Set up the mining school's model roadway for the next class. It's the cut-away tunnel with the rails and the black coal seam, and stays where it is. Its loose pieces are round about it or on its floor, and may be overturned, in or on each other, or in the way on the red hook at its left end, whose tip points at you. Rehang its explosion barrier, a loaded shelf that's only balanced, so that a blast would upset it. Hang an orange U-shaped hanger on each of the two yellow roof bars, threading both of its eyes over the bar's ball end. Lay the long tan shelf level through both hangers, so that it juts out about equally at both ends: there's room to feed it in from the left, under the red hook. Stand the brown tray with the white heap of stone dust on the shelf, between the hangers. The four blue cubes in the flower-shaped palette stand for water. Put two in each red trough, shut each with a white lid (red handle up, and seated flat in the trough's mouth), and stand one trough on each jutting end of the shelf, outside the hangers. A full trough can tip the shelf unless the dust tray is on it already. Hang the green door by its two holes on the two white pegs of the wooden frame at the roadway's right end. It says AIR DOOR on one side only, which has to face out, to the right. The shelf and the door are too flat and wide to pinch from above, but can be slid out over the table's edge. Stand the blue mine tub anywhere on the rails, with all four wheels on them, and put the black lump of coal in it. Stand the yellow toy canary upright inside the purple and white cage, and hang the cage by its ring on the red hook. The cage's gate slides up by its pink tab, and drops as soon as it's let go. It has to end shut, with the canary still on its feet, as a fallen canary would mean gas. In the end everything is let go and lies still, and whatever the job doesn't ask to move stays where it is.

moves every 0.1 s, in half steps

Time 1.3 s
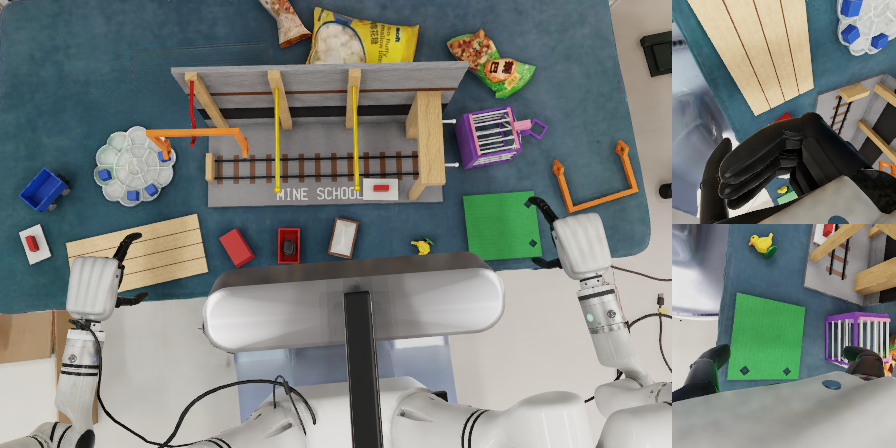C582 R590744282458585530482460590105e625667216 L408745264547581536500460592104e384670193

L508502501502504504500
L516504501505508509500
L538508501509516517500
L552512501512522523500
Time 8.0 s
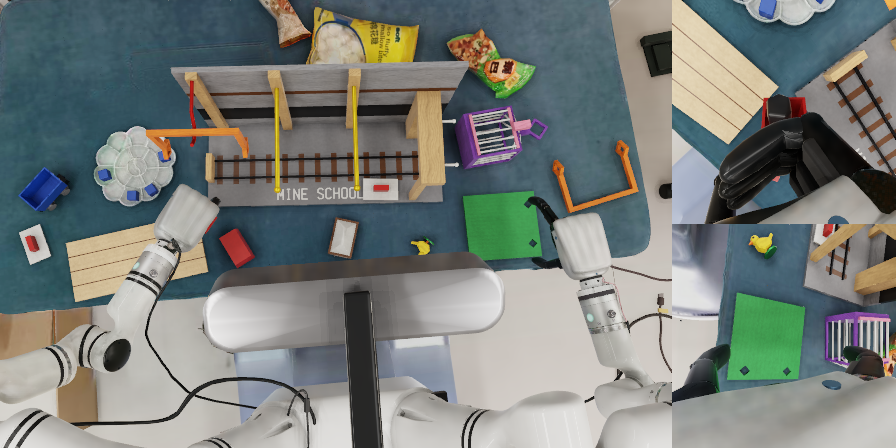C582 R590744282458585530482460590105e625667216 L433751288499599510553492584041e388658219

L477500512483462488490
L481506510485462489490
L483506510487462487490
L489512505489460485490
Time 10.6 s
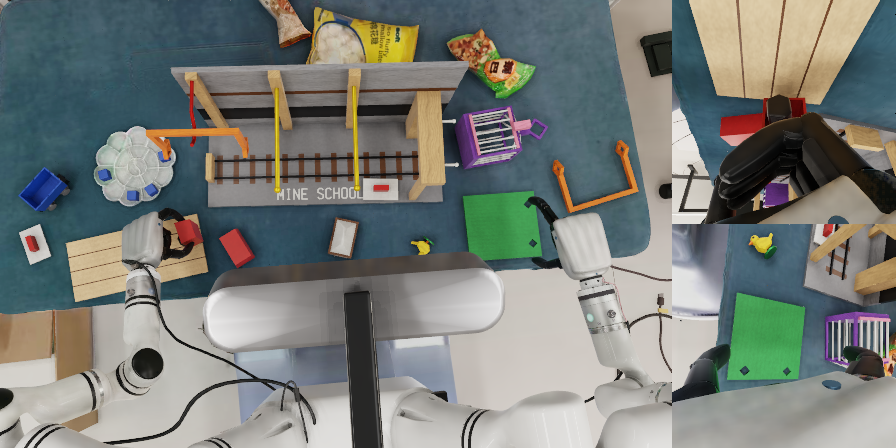C582 R590744282458585530482460590105e625667216 L423763282559577525462499592041e388678206

L481508488510502477490
L483508488510502475490
L481508488510502475490
L483508490510502477490
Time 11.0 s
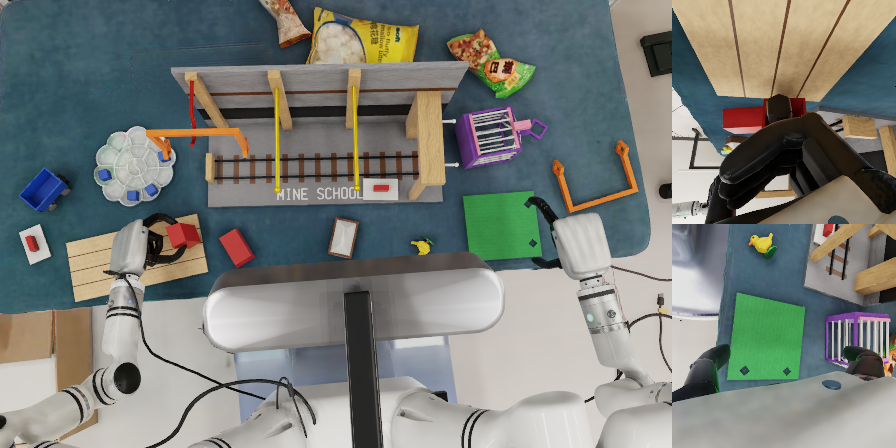C582 R590744282458585530482460590105e625667216 L419764281574560531462499592041e387680199

L487508491510502477490
L489510491510502475490
L489512489510502475490
L489510489510502477490
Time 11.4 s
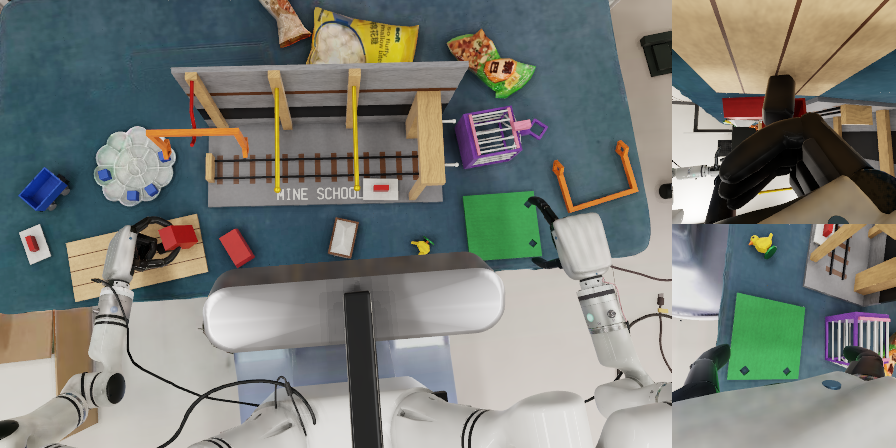C582 R590744282458585530482460590105e625667216 L416764280584541536461500592041e389685196

L489508491510502477490
L491508491512502475490
L498508496507502487490
L506506499
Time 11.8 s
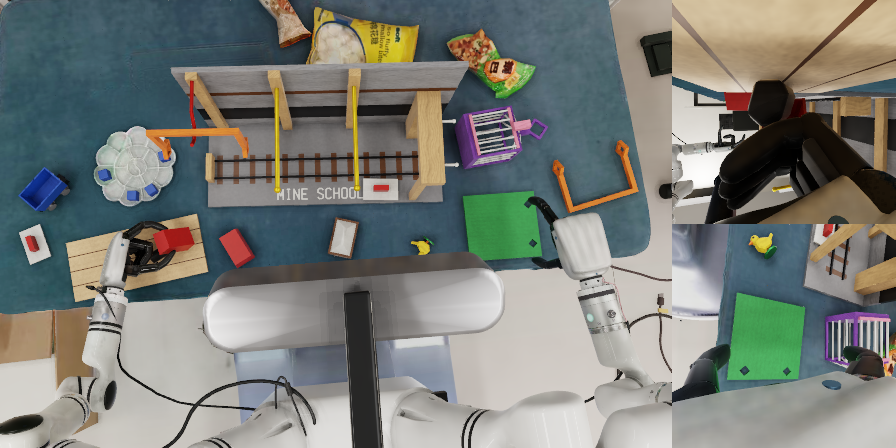C582 R590744282458585530482460590105e625667216 L414765278589527537461500592041e392690197

L512488503500502502490
L516476505500500504490
L513470507498500504490
L510472505498500504490
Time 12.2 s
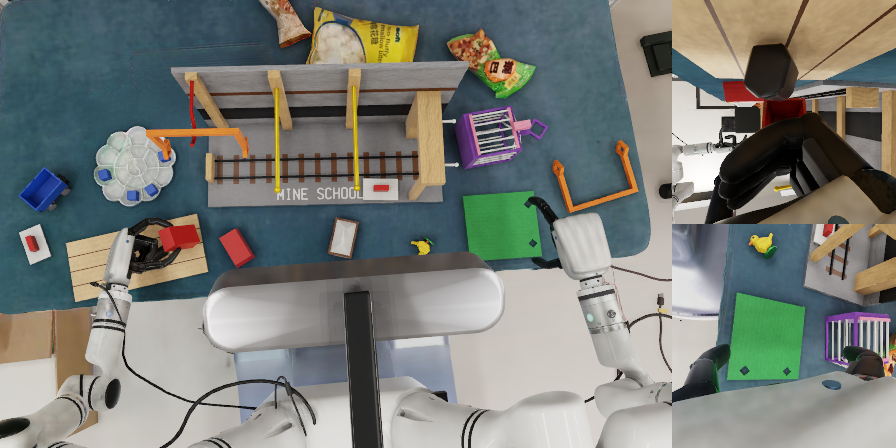C582 R590744282458585530482460590105e625667216 L418762279589529536462499593041e390687197

L509472507497498506490
L511472507
L506482503
L498496500
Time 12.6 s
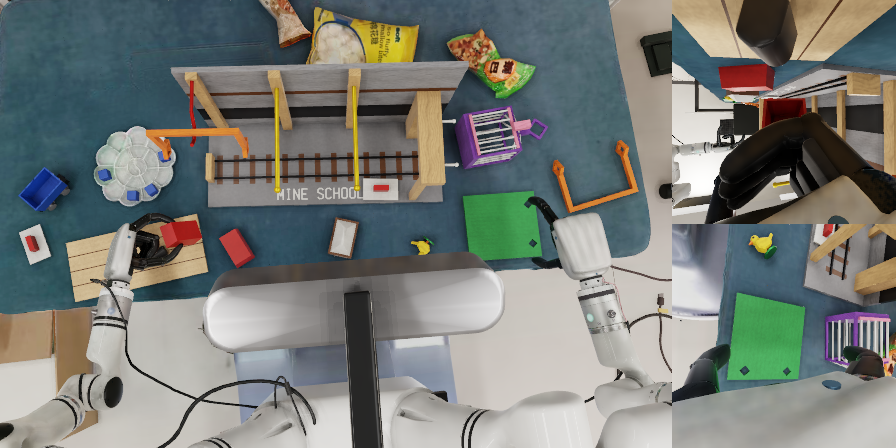C582 R590744282458585530482460590105e625667216 L420756281588531537462499592041e388682196

L496502498
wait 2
L504498500501502506490
L510496503505504511490
L521490508510510519490
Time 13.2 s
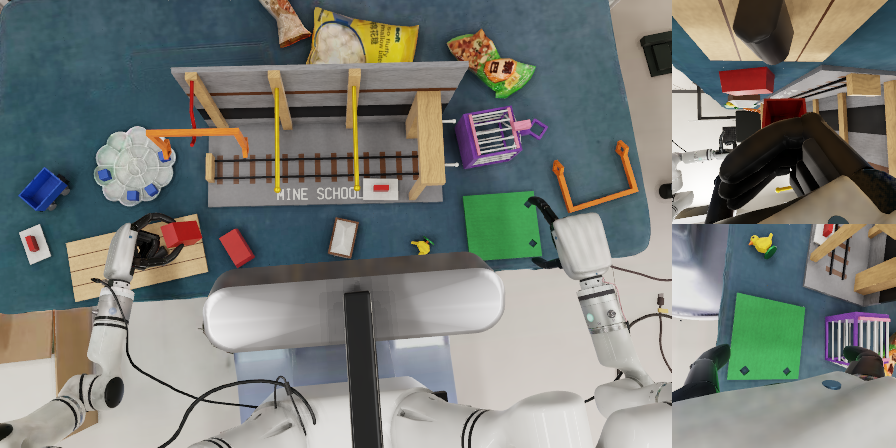C582 R590744282458585530482460590105e625667216 L421756281586537535464494593041e388682196

L533486509516514528490
L545482510519518532490
L547480512521518536490
L549482513521520536490
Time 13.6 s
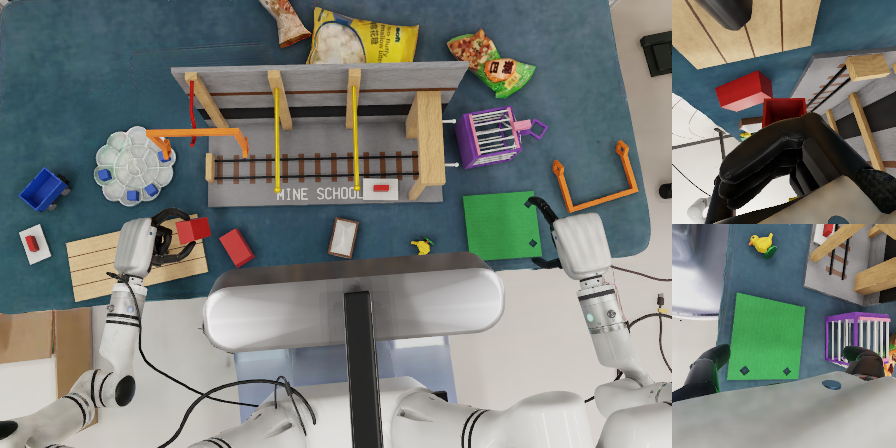C582 R590744282458585530482460590105e625667216 L428754282578555531481475595041e389684196

L551482511521520536490
L552486507521520536490
L554488505521520534490
L552492503521520536490
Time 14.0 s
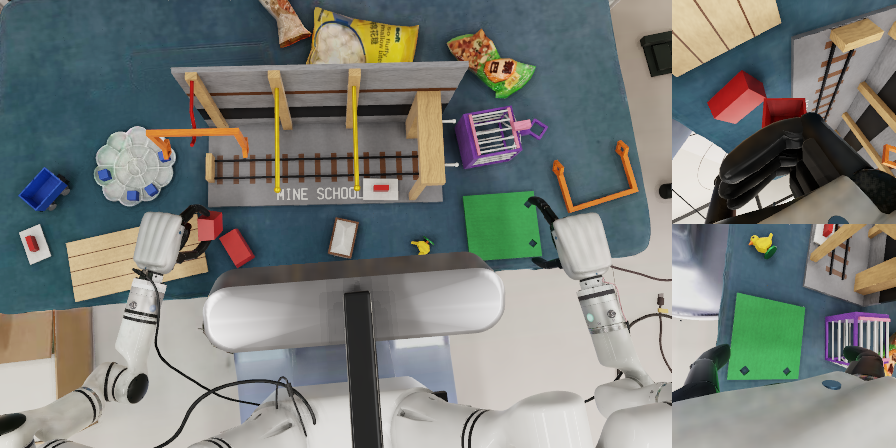C582 R590744282458585530482460590105e625667216 L436752284565569530501460592041e390686198

L554494501521522536490
L554498499521522536490
L555502497521520536490
L553506495519520536490
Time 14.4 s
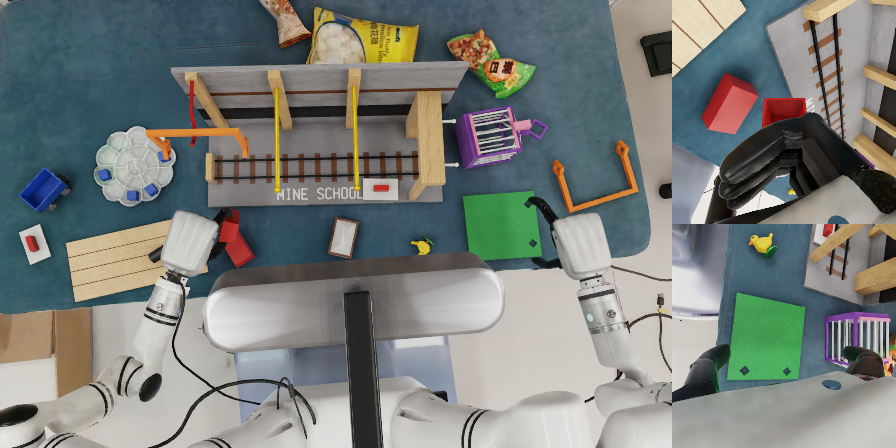C582 R590744282458585530482460590105e625667216 L447752283545582534530450581041e392689201

L551508495519522536490
L551512493519522536490
L549516488519522538490
L547518486519522538490
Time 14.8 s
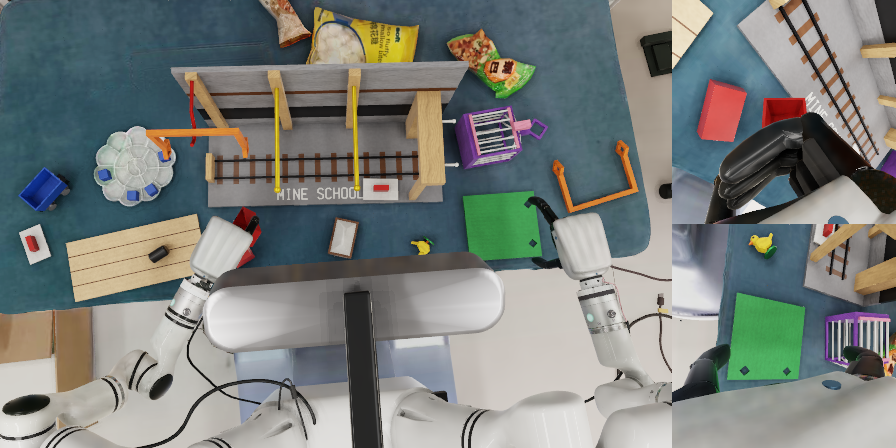C582 R590744282458585530482460590105e625667216 L455754282529587540553451569041e394691204

L545520486519524536490
L546520484519524536490
L544520484521522536490
L544522484521524536490
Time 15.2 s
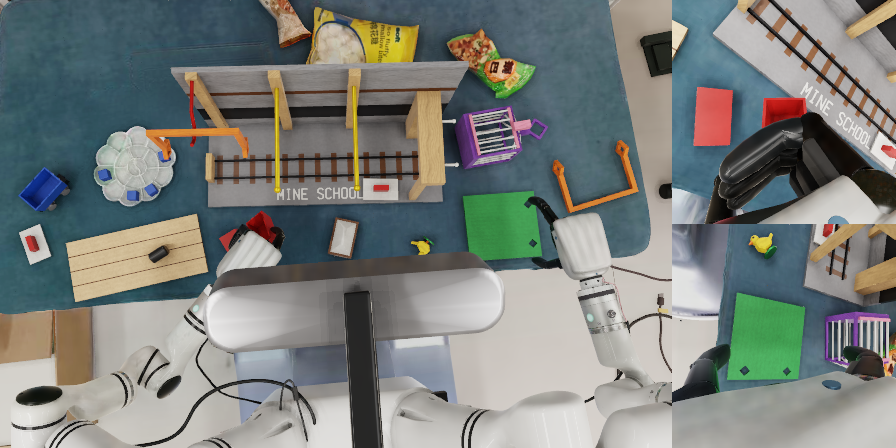C582 R590744282458585530482460590105e625667216 L464758279509585552578462550041e396694206

L544524482521524536490
L542522482521524536490
L540522480519524534490
L536524481521524534490
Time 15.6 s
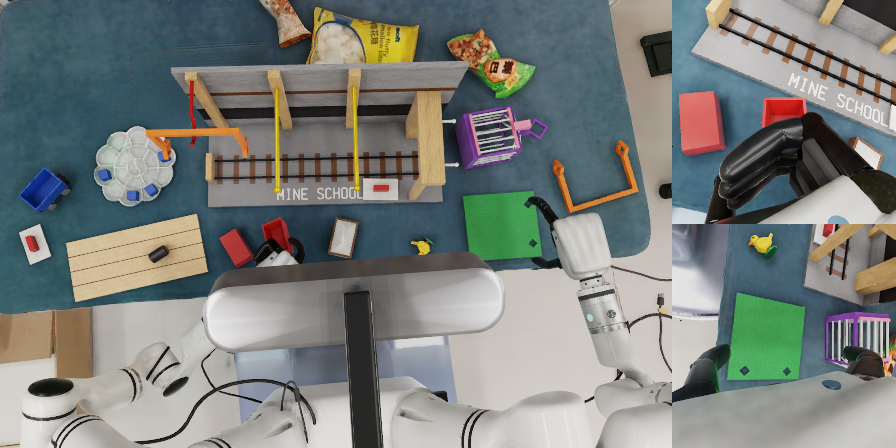C582 R590744282458585530482460590105e625667216 L471763276496576564593478531041e398696209

L534524481521524534490
L530524485517522530490
L525522486516518526490
L517526490512514521490
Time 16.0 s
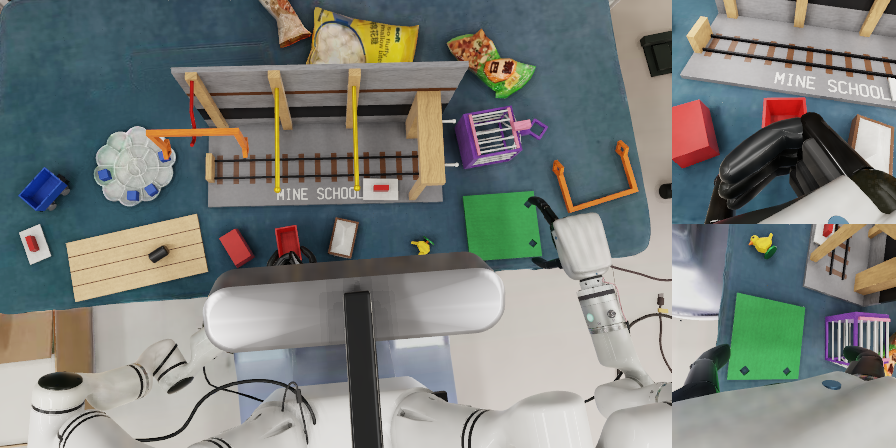C582 R590744282458585530482460590105e625667216 L475767274490566575599496516041e400698211

L515530491507512515490
L508534497503506508490
L508536497
L508526497
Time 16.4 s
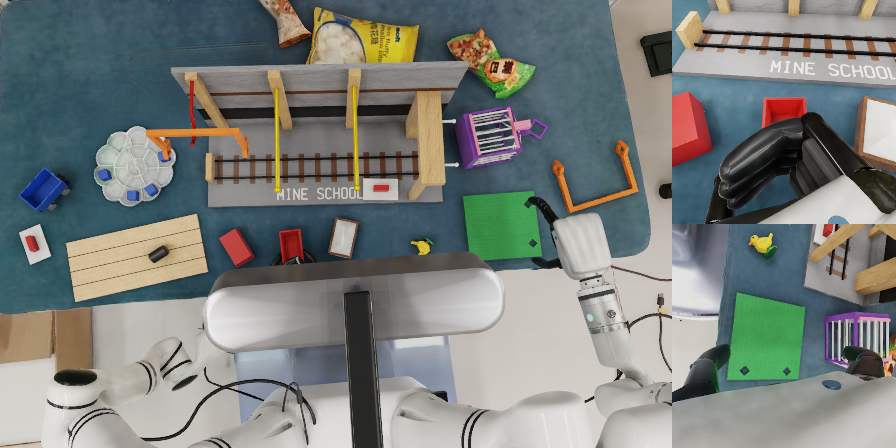C582 R590744282458585530482460590105e625667216 L476774273489564576599501513041e404701212

L508516497
L506506499
L506500499
L506498499
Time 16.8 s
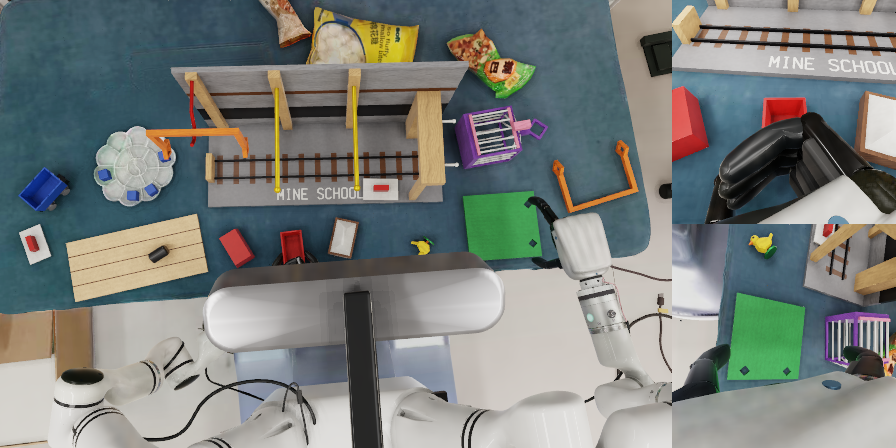C582 R590744282458585530482460590105e625667216 L476776273489563577599501513041e405702212

L504498498
L504500498
L504500498
L504500498
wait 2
L500500500500500498529
L500500500500500498529
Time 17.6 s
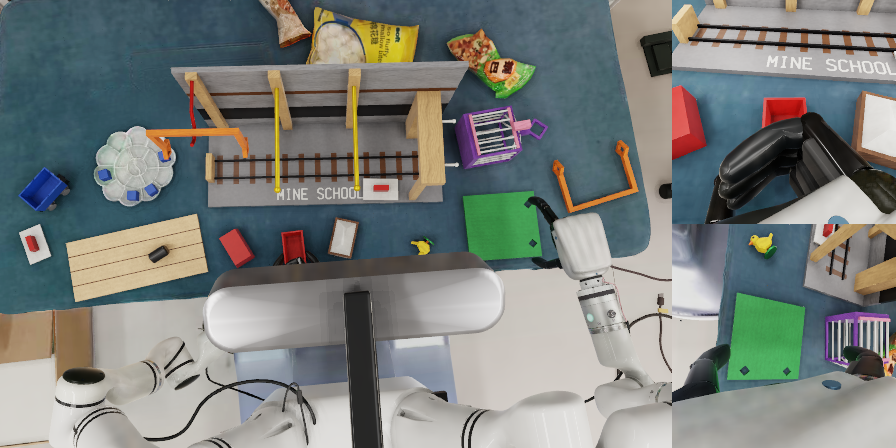C582 R590744282458585530482460590105e625667216 L477776273490564577599500513049e405703212

L500500500502500500524
L500500500500500500506
hold
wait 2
L499494492
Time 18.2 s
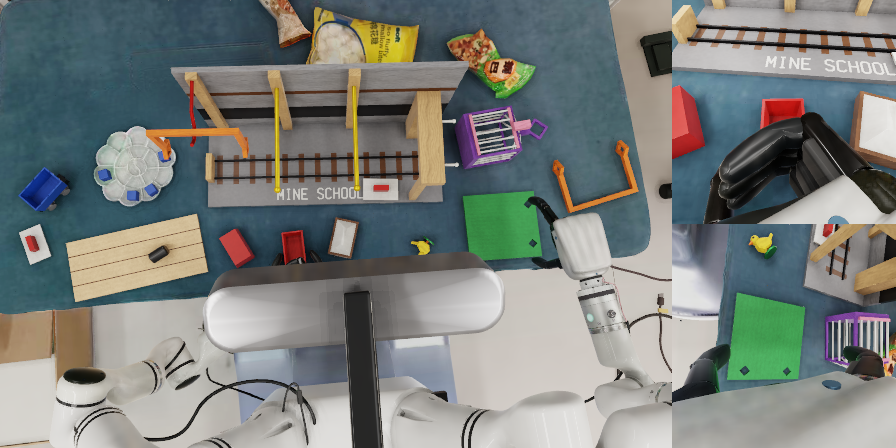C582 R590744282458585530482460590105e625667216 L477775273491563577599500512058e405702211

L499488484
L501478470
L500470460
L499474464
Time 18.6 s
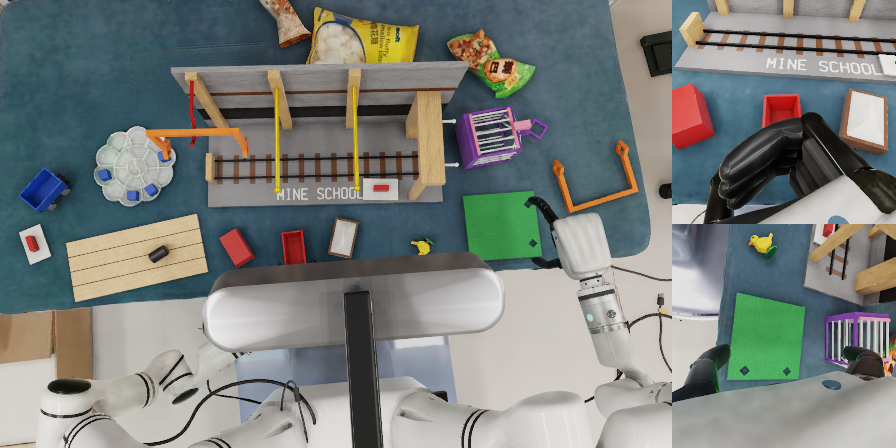C582 R590744282458585530482460590105e625667216 L478770267491563577599500512058e401700208

L498484476
L497492488
L496498496
hold
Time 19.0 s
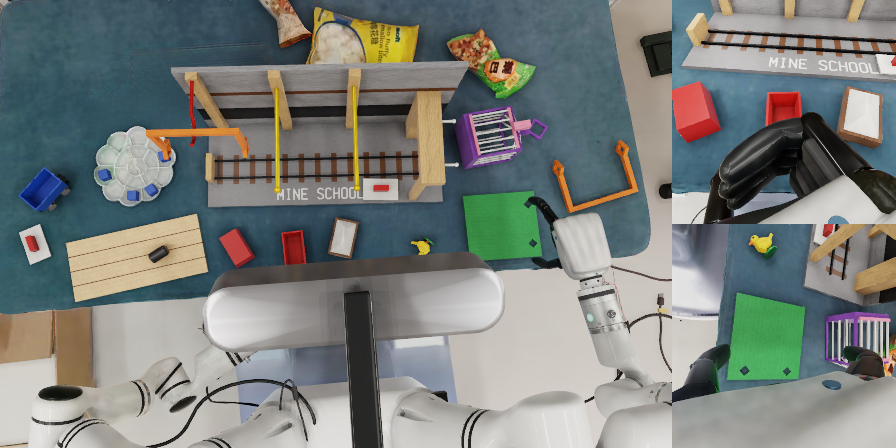C582 R590744282458585530482460590105e625667216 L478768264491563577599500512058e399699206

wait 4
L488496499500498500500
L474492500500494500500
L444486499498488500500
L420482501498484500500
